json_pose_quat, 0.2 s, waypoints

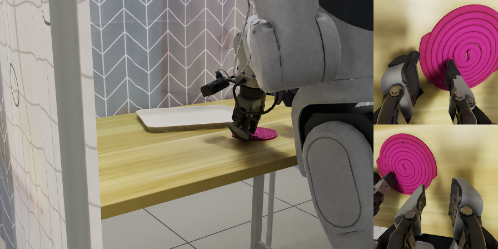R 243 -95 77, 33 19 -92, -8 -97 -23, 29. L 237 33 16, 32 -16 -93, 18 -96 23, 28. Camera -545 736 313, 80 -54 -26, -56 -83 0
{"right": {"position": [0.243, -0.095, 0.077], "rotation": [0.107, -0.979, 0.059, -0.163], "gripper": 0.029}, "left": {"position": [0.237, 0.033, 0.016], "rotation": [0.100, 0.977, 0.106, 0.155], "gripper": 0.028}}

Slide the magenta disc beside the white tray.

{"right": {"rotation": [0.107, -0.979, 0.059, -0.164], "gripper": 0.028}, "left": {"position": [0.237, 0.030, 0.016], "rotation": [0.105, 0.976, 0.115, 0.154]}}
